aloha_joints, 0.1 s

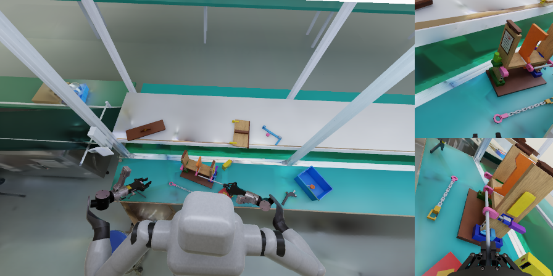R joints -29 50 -12 -109 0 -30 26, 288 -105 104, 41 88 -24, 83 -25 50, 6. L joints 53 39 -51 -117 -31 32 -63, 268 365 164, 56 -55 -62, -58 -80 18, 28. Camera 12 8 1196, 49 1 -87, 6 -100 2
[0.925, 0.673, -0.883, -2.047, -0.535, 0.551, -1.099, 0.40, -0.515, 0.866, -0.203, -1.895, -0.001, -0.522, 0.456, 0.09]

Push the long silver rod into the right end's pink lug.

[0.925, 0.673, -0.883, -2.047, -0.535, 0.551, -1.099, 0.41, -0.504, 0.857, -0.212, -1.898, -0.008, -0.508, 0.457, 0.00]
